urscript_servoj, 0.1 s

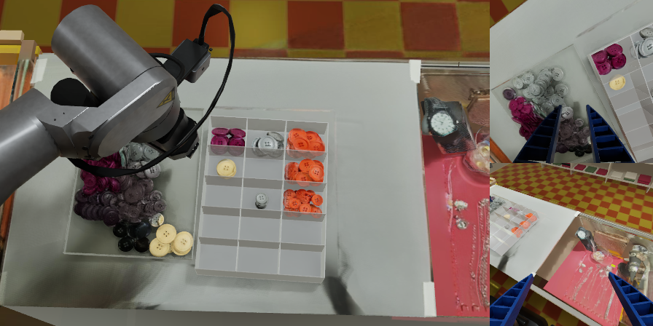R joints 57 -57 -93 -123 50 -76 61, 239 -410 223, 73 32 -61, 39 -92 -1, 102. L joints -116 52 -96 -77 -66 -75 -104, 474 106 79, 14 -8 -99, -54 -84 -1, 34. Camera 126 19 888, 35 -2 -93, -6 -100 0
servoj([0.9875, -0.9992, -1.6296, -2.1427, 0.8730, -1.3274, 1.0730]) # right
rq_move(0) # right
servoj([-2.0272, 0.9136, -1.6786, -1.3394, -1.1541, -1.3140, -1.8126]) # left
rq_move(171) # left

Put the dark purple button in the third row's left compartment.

servoj([-1.9699, 0.9458, -1.6893, -1.1643, -1.1433, -1.3439, -1.6800]) # left
